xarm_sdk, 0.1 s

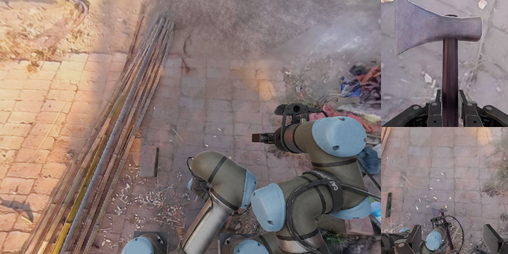R 367 -259 782, 46 1 -89, -2 -100 -2, 87. L 368 -226 95, 27 -17 -95, 23 -95 24, 26. Camera 66 9 1353, 52 2 -86, 2 -100 -1
right.set_servo_cartesian([367.1, -258.6, 781.9, -178.7, -27.3, -1.5])
right.set_gripper_position(847)
left.set_servo_cartesian([368.4, -226.0, 95.1, 166.1, -12.8, 16.6])
left.set_gripper_position(252)

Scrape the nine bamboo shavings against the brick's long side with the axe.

left.set_servo_cartesian([407.5, -283.8, 107.2, 155.5, -12.9, 13.6])
left.set_gripper_position(2)
